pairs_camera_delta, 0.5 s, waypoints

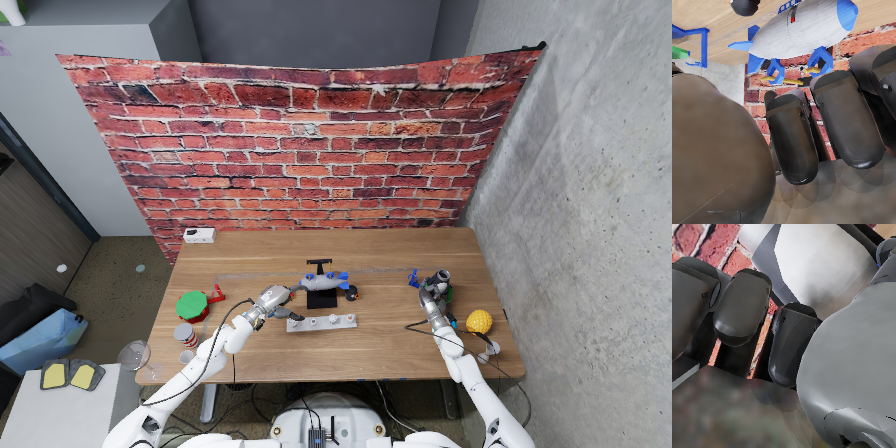R 412 246 1363, 63 -67 40, 78 54 -33, 65, tips -74 -127 230, -71 -211 230, -30 -140 134, -6 -137 140, 10 -146 127. L -128 296 1242, 57 44 69, 7 -87 49, 91, tips -73 120 218, -76 229 216, -28 153 120, -7 157 116, 12 162 110. Camera 1339, -1 -65 -76

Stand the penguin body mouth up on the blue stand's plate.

R: position x=+14 y=+2 z=+11 rotation rx=+2.3 ry=+8.1 rz=-6.1 grip=-43 thumb thumb_x=+0 thumb_y=+0 thumb_z=+0 index index_x=+0 index_y=+0 index_z=+0 middle middle_x=+0 middle_y=+0 middle_z=+0 | L: position x=+1 y=+0 z=-1 rotation rx=+0.1 ry=+0.0 rz=+0.1 grip=+2 thumb thumb_x=+0 thumb_y=+0 thumb_z=+0 index index_x=+0 index_y=-1 index_z=+0 middle middle_x=+0 middle_y=+0 middle_z=+0
